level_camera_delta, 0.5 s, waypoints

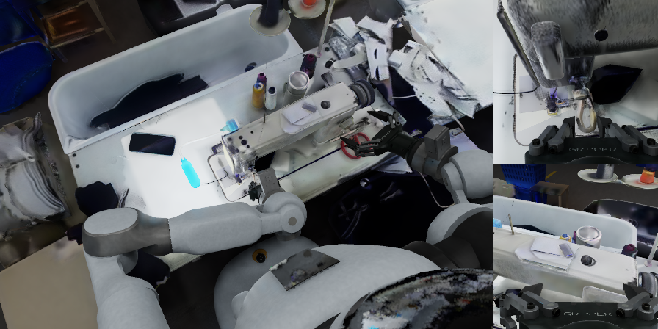R 279 754 346, -55 55 63, 74 -4 67, 102. L 34 962 246, -16 86 48, 95 0 32, 29. Camera 1015, 0 95 30, 100 0 0

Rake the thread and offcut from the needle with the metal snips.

L532496505497508500471
